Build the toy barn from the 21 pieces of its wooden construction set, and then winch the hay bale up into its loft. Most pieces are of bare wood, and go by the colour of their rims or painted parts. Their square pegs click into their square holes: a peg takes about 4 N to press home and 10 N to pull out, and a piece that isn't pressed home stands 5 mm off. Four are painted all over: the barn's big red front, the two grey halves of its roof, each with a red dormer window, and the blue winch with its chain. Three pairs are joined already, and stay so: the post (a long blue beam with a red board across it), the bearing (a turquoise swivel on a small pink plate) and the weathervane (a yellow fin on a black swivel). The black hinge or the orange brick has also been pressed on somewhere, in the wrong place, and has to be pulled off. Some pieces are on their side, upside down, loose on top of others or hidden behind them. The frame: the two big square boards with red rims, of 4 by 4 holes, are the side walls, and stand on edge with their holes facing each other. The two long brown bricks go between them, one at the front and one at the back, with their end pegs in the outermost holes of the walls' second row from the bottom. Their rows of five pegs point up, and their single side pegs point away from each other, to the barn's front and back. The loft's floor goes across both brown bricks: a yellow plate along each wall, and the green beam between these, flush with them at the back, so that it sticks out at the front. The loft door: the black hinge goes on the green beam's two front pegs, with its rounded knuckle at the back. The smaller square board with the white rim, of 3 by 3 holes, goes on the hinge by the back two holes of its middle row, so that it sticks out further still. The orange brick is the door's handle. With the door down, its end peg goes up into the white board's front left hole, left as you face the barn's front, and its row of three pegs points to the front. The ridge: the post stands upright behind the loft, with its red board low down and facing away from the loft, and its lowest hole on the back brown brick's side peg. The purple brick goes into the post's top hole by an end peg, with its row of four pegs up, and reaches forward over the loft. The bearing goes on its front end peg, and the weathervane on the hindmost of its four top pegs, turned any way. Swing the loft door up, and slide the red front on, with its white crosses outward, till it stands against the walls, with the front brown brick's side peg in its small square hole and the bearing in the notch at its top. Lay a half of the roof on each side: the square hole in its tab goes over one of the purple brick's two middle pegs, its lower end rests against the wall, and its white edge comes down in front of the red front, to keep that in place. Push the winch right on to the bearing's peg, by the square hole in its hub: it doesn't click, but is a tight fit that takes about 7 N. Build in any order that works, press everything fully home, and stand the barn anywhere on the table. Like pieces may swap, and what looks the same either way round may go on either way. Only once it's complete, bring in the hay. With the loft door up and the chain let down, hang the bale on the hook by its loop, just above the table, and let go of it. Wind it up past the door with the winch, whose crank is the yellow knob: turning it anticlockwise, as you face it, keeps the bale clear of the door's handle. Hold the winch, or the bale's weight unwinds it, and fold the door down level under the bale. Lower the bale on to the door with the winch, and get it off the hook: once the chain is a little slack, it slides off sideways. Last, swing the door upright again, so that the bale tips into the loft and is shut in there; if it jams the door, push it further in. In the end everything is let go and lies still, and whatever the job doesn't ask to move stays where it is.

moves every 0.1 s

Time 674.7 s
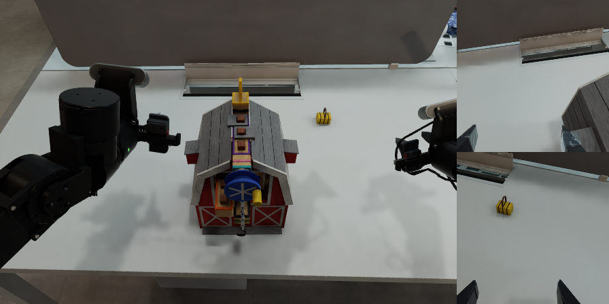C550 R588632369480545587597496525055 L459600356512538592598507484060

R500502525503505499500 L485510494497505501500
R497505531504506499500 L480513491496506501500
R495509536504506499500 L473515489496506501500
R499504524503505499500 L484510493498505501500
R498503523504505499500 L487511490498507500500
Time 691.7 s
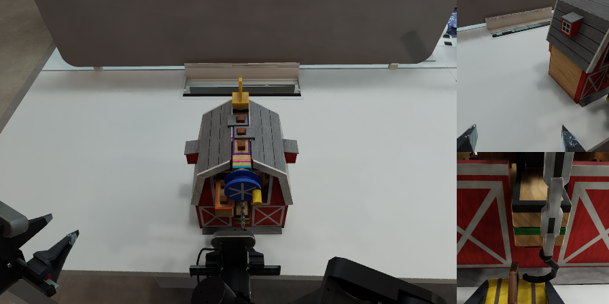C550 R498667332500526597600500500038 L429624316549528582586498449060

R510498500
R506497500
R503500501
R502503501
R501505500
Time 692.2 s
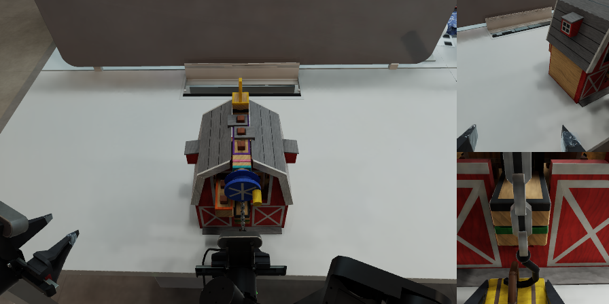C550 R500667332499525597600501500038 L429624316549528582586498449060

R501508500
R501505500
R501503500
hold
hold
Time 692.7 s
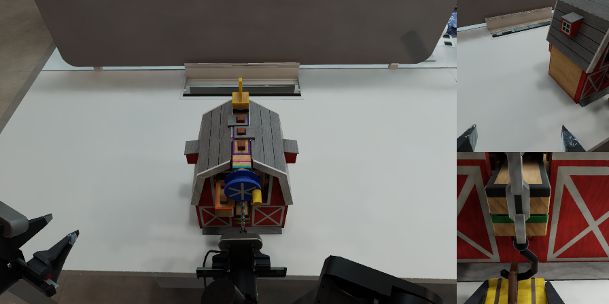C550 R501669332499525597600501501038 L429624316549528582586498449060

hold
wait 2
R500500500500500500514
R500500500500500500512
R498496488500500502510
R497493476
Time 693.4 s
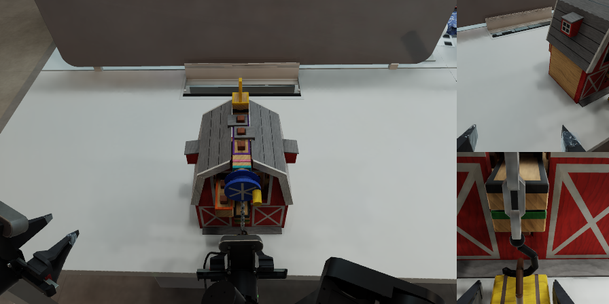C550 R500669329498525597600501501048 L429624316549528582586498449060

R497487472501502509500
R499484475502504515500
R501484485502505519500
R501485493502504521500
R500486498502504521500
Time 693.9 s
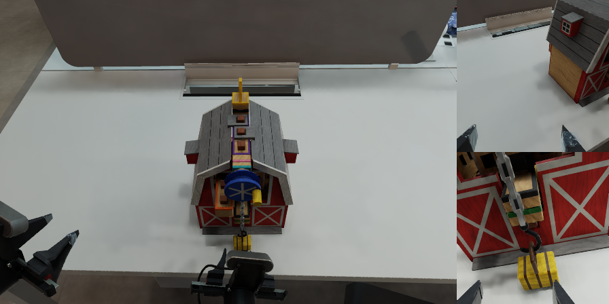C550 R499662321496522597597526498049 L429624316549528582586498449060

R499485498502504522500
R499484498502504523500
R499484497502504523500
R499484498502504523500
R499484497502503522500
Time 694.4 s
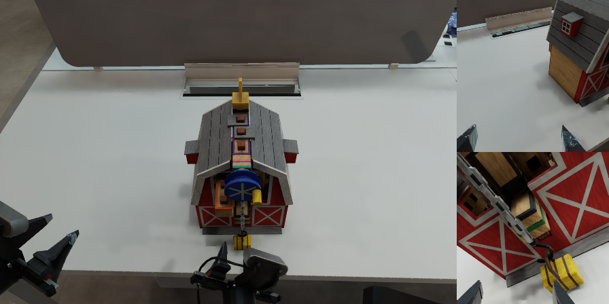C550 R498656320493517598581558495049 L429624316549528582586498449060

R500484497502503522500
R500484497502503522500
R500485497502503523500
R500485497501502523500
R500485497501502523500
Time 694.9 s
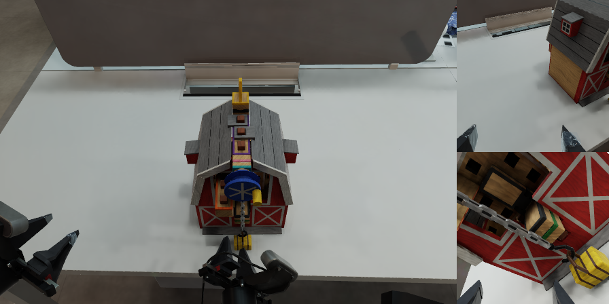C550 R497650319492512599555583495049 L429624316549528582586498449060

R500485497501502523500
R500485496501502522500
R500485496501502522500
R501486496501501523500
R501486496501501523500
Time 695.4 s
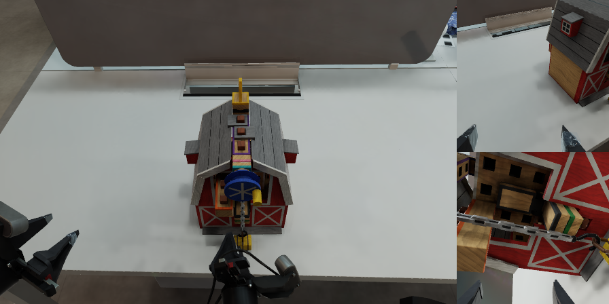C550 R497644318490507599523597495049 L429624316549528582586498449060

R501485496500501523500
R501485496500501523500
R502486497500501522500
R501487496500501522500
R501486496500500522500
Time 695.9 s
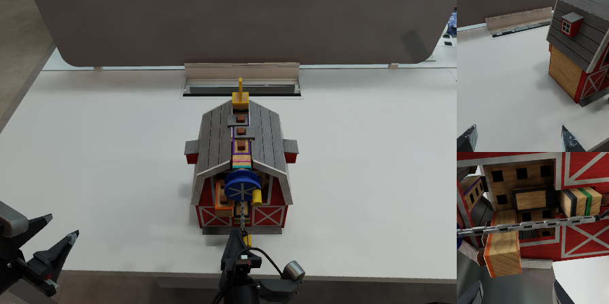C550 R497637316490503599488599496049 L429624316549528582586498449060

R502486496500500522500
R502486496500500523500
R502487496500500523500
R502487496500500523500
R502487496500500522500
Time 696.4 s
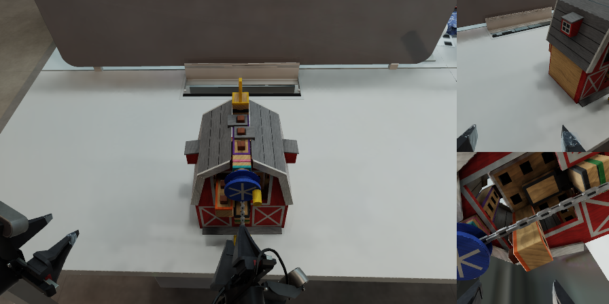C550 R498632315490498599454589497049 L429624316549528582586498449060

R502486496500499522500
R503487496500499523500
R503487495500499523500
R503487495499499522500
R503487496499498522500
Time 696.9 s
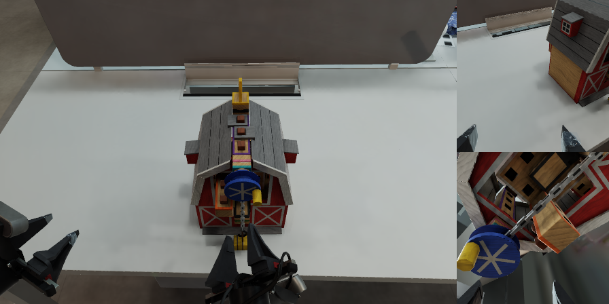C550 R499625313491495599426567497049 L429624316549528582586498449060

R503488496499498522500
R502489496500498522500
R502488495500498523500
R504488495500498523500
R504487496499498523500
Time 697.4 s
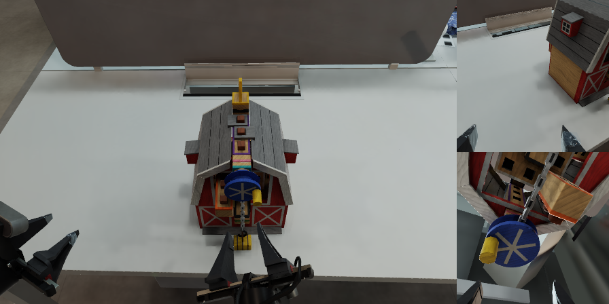C550 R501620312492492599407537495049 L429624316549528582586498449060

R504490496499498522500
R503494496499498522500
R503502496500497522500
R503508497500497523500
R502509501500497517500
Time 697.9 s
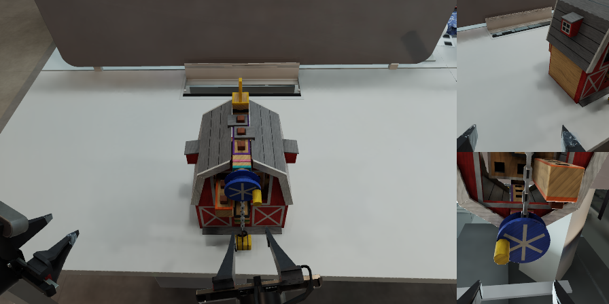C550 R503620310493489599400505493049 L429624316549528582586498449060

R500505504500498512500
R498503506500498508500
R498503506500497506500
R498503505500497506500
R498505505500497505500
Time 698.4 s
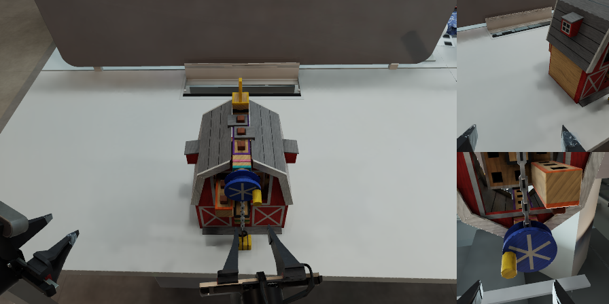C550 R504622313493489599401493492049 L429624316549528582586498449060

R497504504500497504500
R497502502501498503500
R496500500
R497499500
R497499500
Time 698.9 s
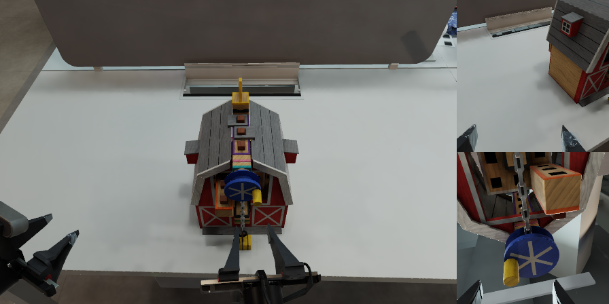C550 R504623314493488599401489492049 L429624316549528582586498449060

R497499500
R497499500
hold
hold
hold
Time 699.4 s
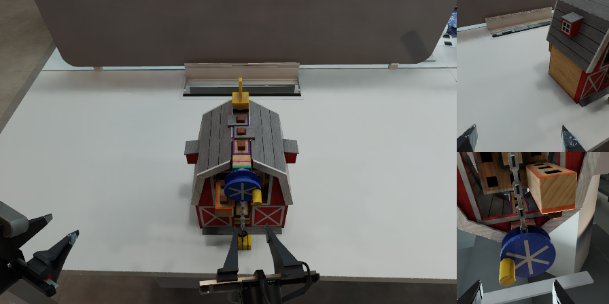C550 R503623314492488599401489491049 L429624316549528582586498449060

hold
R499500509
R498500518
R497500520
R496499517
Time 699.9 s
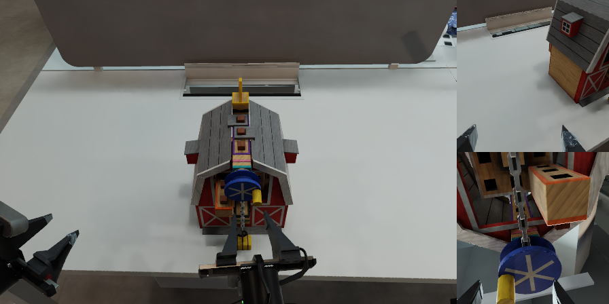C550 R503623320493488599401490491049 L429624316549528582586498449060

R497499514
R498500511
R500497506
R503494502
R503490500
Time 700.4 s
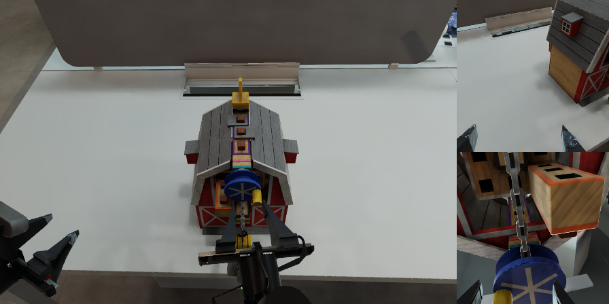C550 R503621324492488599401490491049 L429624316549528582586498449060

R502490500
R501490500
R500490500
R498490499
R497490499
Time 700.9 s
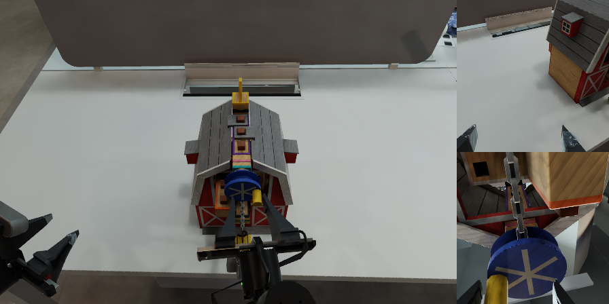C550 R502617324492488599401490490049 L429624316549528582586498449060

R497490500
R496489500
R496492499501501493500
R495493498502501487500
R495495498502501483500
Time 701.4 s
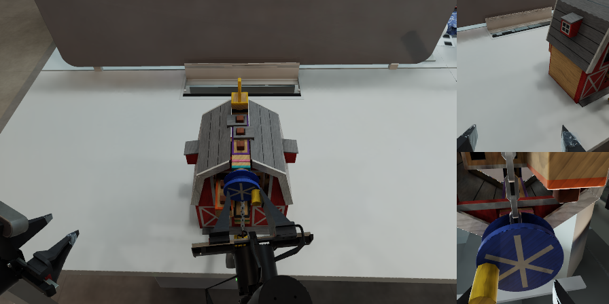C550 R501614324492488599400500492049 L429624316549528582586498449060

R496496499502502482500
R496496499502502481500
R496497499503502480500
R495499499502503479500
R495499499502503479500
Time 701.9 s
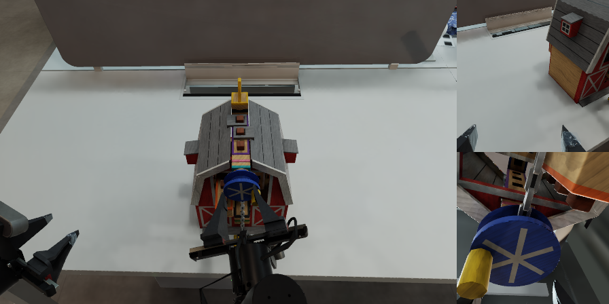C550 R499613324491487599405530495049 L429624316549528582586498449060

R496501500502503478500
R498503500501504478500
R498503500500503479500
R498503499500503480500
R498503499501503480500
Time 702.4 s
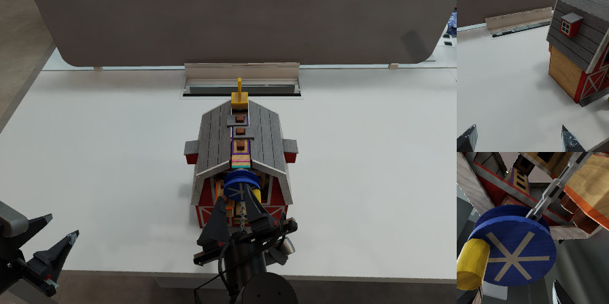C550 R497614324489489599419559498049 L429624316549528582586498449060

R499502499501503480500
R499504500501503478500
R499505500501503478500
R499504500501503479500
R500504500500503480500
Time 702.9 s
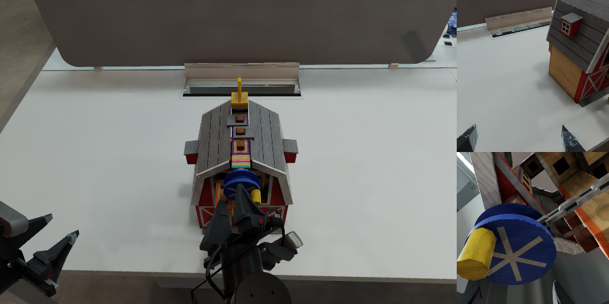C550 R496615324488492599442581500049 L429624316549528582586498449060

R501503500500503487500
R501501499500502494500
R502500499
hold
hold
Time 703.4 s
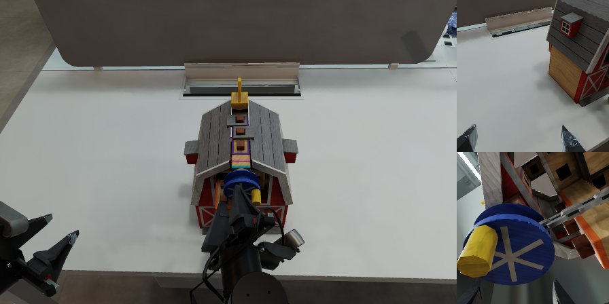C550 R496616324488493599449586501049 L429624316549528582586498449060

hold
hold
hold
hold
hold
R501500493
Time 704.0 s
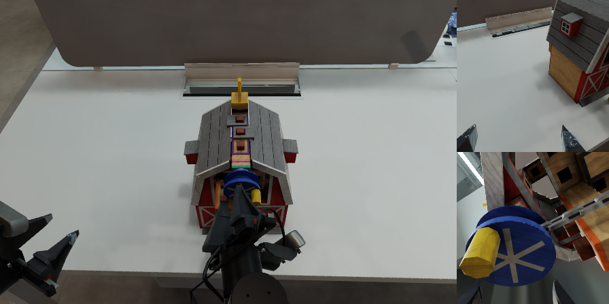C550 R496616324489493599449586501049 L429624316549528582586498449060

R502501486
R502499489
R502498491
R502499491
R502500490
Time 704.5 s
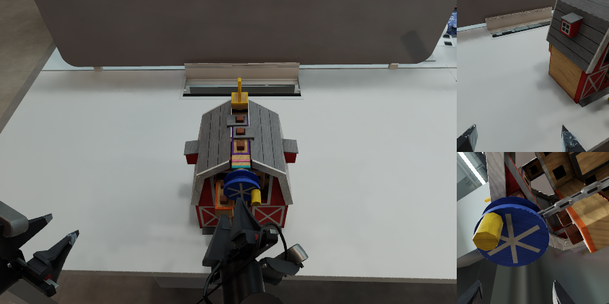C550 R496616318489493599449586501049 L429624316549528582586498449060

R503499492
R502499492
R502499493
R502500493
R502500495
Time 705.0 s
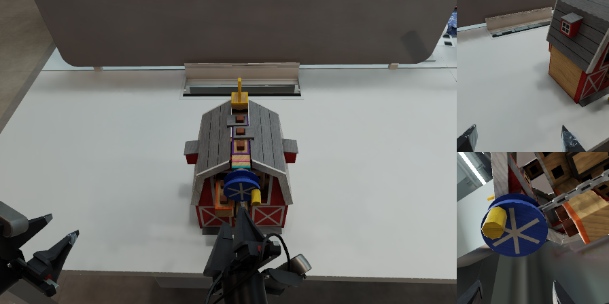C550 R497617315489493599449586501049 L429624316549528582586498449060

R501499497
hold
hold
hold
R501501499500500508475
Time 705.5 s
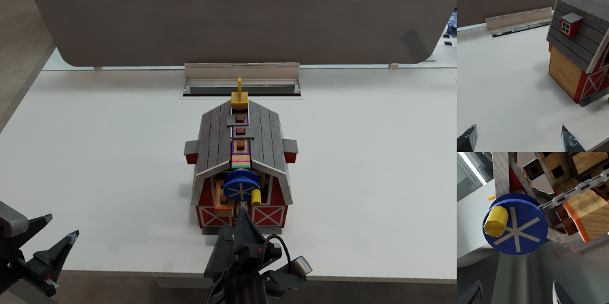C550 R497616314490492599448585501043 L429624316549528582586498449060

R502504497499499515475
R503506497499499519487
R503506497499498520500
R503505498499498521500
R502505498498498522500
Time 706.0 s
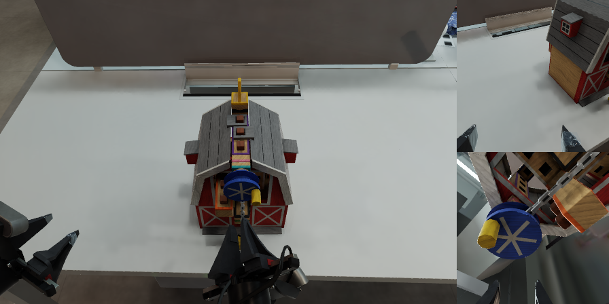C550 R499618313490490599426567499025 L429624316549528582586498449060

R502505497498498521500
R503506497498498521500
R504506497499498521500
R504506497499498521500
R504504497498498521500
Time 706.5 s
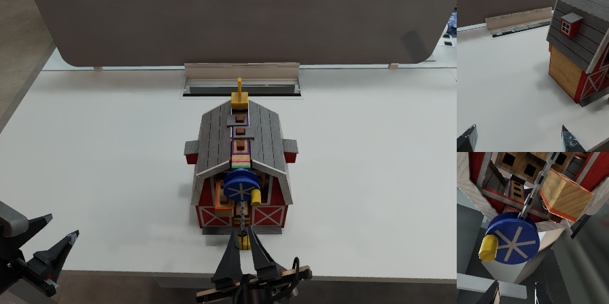C550 R500621311491489599409540496025 L429624316549528582586498449060

R504504498498498521500
R504505498498498521500
R504505497498498522500
R504505497498498522500
R504505498499498521500
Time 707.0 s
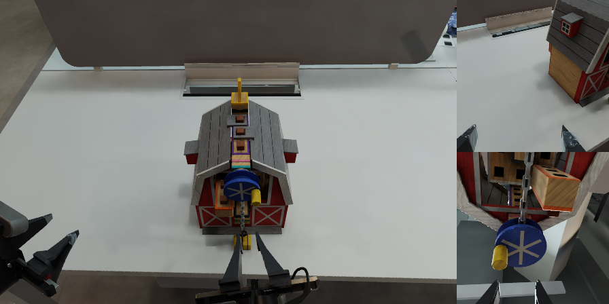C550 R502622310492489599401510493025 L429624316549528582586498449060

R503504503499498516500
R502502506499498511500
R500501508500498508500
R499501507500498506500
R499502507500498506500
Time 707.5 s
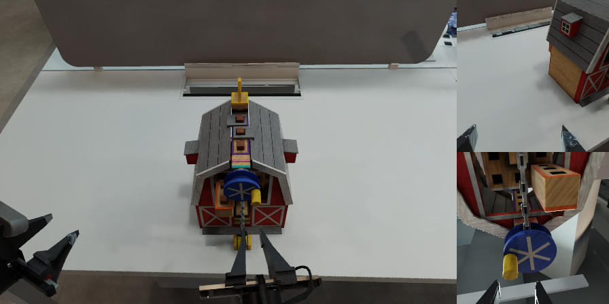C550 R504623312493488599400493493025 L429624316549528582586498449060

R498502507500497505500
R497502504500497503500
R497502501
R497501501
R497501501
